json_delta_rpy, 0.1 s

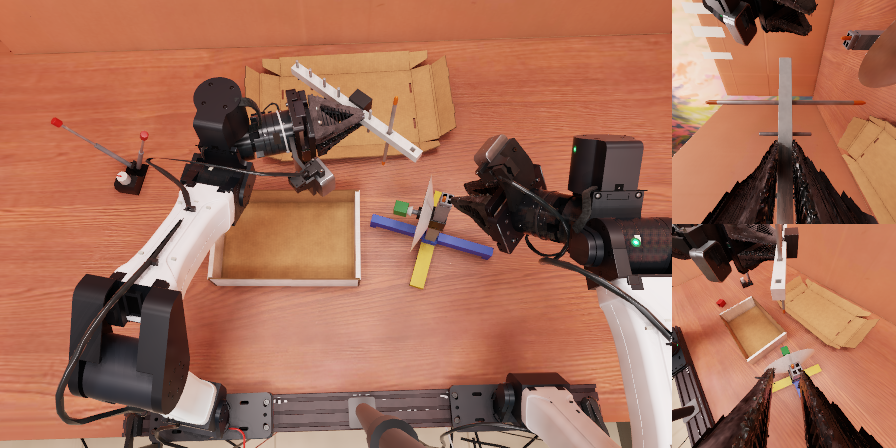R 281 -152 275, 49 61 -62, 75 -66 -5, 24. L 394 2 302, 19 -98 -2, -2 1 -100, 14. Camera 38 30 885, 33 0 -95, -3 -100 -1

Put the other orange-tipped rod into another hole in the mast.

{"right": {"position": {"x": 5.4, "y": 13.1, "z": 17.3}, "rotation": {"roll": 1.1, "pitch": -0.5, "yaw": -0.4}, "grip": 0.28}, "left": {"grip": 0.00}}
